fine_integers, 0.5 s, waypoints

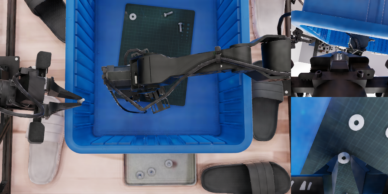R -25 -5 22, 0 1 -100, 94 35 0, 20. L -88 158 255, -8 -90 -43, 98 -1 -17, 10. Camera -118 -7 861, 6 2 -100, 0 -100 -2
-2506,-544,2246,-17819,-25761,-143,2001,-8788,15753,25522,14854,16507,-11237,1006

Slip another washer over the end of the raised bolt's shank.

-2497,-630,6395,-17849,-25767,-90,0,-8827,15746,25441,14948,16478,-11191,0
